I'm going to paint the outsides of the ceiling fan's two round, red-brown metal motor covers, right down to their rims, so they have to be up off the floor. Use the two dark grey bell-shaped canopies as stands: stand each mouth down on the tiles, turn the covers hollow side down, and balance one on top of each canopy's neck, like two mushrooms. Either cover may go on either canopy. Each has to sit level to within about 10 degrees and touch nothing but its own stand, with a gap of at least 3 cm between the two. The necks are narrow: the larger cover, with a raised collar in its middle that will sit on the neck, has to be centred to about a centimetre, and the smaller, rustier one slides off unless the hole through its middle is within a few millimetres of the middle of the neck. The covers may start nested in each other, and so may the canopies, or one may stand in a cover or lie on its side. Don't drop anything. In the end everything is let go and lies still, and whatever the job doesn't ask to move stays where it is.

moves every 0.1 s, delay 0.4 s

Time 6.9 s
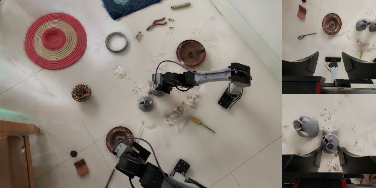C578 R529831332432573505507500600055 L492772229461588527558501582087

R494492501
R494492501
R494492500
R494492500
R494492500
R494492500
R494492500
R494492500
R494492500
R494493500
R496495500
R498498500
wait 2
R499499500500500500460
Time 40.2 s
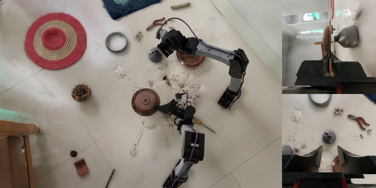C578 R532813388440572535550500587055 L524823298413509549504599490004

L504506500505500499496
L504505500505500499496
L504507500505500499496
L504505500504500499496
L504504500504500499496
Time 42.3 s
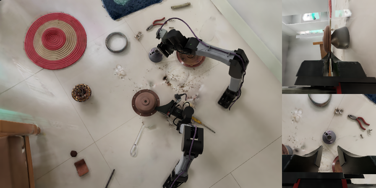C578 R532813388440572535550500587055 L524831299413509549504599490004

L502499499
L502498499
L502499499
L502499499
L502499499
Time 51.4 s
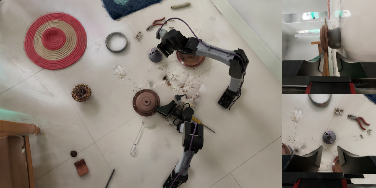C578 R532813388440572535550500587053 L525838298413508549505600493043

L536482479500498497500
L531473478501496495500
L525464477501494493500
L513454482501493487500
L504450487501492483500
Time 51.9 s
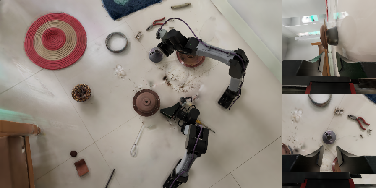C578 R532813388440572535550500587046 L533838296415511552507599489043

L491461490502493477500
L482475493504495472500
R504503494502499497500 L477486498507496469500
R508507489503499494500 L475488506512498466500
R520516475508499487500 L481483513517501465500
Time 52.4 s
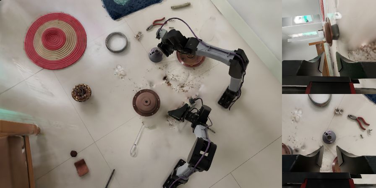C578 R532813388440572535550500587046 L544828291418526551522597485043

R532522465513499480500 L485478516521503465500
R545523459518498476500 L490470520524506467500
R552514463522497475500 L492464523527508468500
R559508472526497476500 L494455525531510470500
R563506479528497476500 L495446527535512471500
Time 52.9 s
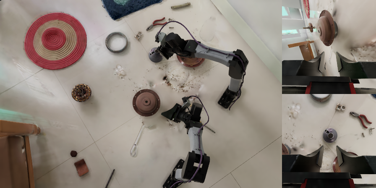C578 R534818383445575535548494588046 L535826289431554548557581491043

R566506485530497476500 L498436526537514475500
R565504489531496477500 L499429525538515478500
R564500494532495479500 L502432523534514485500
R561496497533494481500 L503438521531512490500
R557492501534493484500 L504450519524509495500
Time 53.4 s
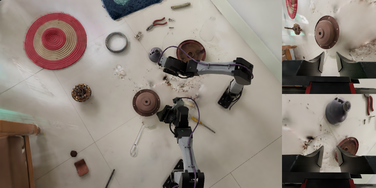C578 R550829366463580547534464587046 L530821290454565560583556502043

R553489503534492485500 L502458516520506498500
R546488506532492488500 L499460515518503501500
R540487507530493490500 L497460514517502502500
R528486508525495495500 L495460513517501503500
R518485507519497498500 L494459513517500503500
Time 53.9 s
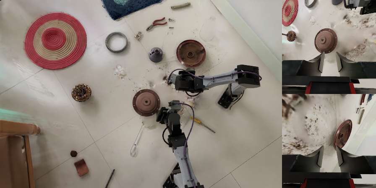C578 R574836357479570568507431572046 L529810292476557578594535503043

R509484507514499501500 L493459513517500503500
R506485506510500501500 L493459513517500503500
R506487506508501501500 L493459512517499503500
R506488505507501500500 L492459512517499504500
R507489505506501500500 L492459512517499504500
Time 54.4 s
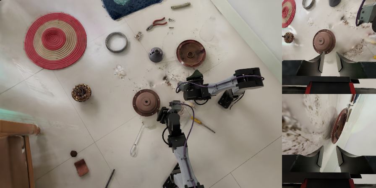C578 R588837357480551583488414550046 L531811293480557579595533501043

R507489505506501500500 L492459512517499504500
R507490504506501499500 L492459512517499504500
R507490504506501499500 L492459513517499504500
R507490504506501499500 L493462512515499504500
R506490504506501500500 L495471511512500503500
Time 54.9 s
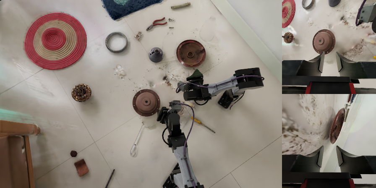C578 R588836357479549585489413547046 L531811293480557580595532501043

R506490504506500500500 L496478510509500502500
R506491504505500500500 L496479510509500502500
R506492503504500499500 L496479510509500502500
R505493503504500499500 L496479510509500502500
R505493503503500499500 L496479510509500502500
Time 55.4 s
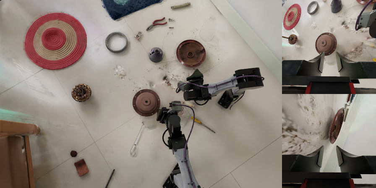C578 R588836357479547586489412546046 L530806294479551583594533503043

R505493503503500499500 L496479510509500502500
R505493503503500499500 L497481509508500502500
R505493503503500500500 L498484507506501502500
R505493503503500500500 L499488505504501502500
R505494502503501499500 L499490503503501501500
